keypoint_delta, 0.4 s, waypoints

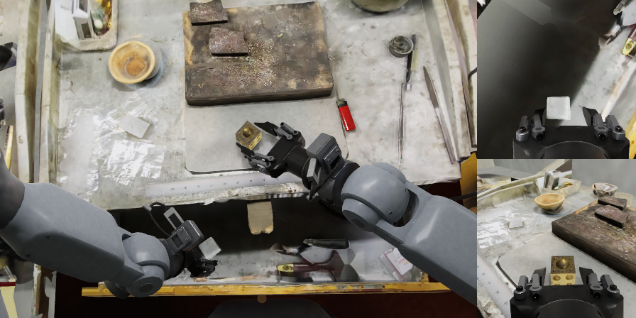R -32 828 327, -65 50 57, 65 0 76, 55. L -134 1039 132, 27 95 18, 58 -1 -81, 58. Camera 851, -6 95 32, 100 6 0

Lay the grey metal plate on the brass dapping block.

R502500502497500497503500503 L495503500497501499497500499
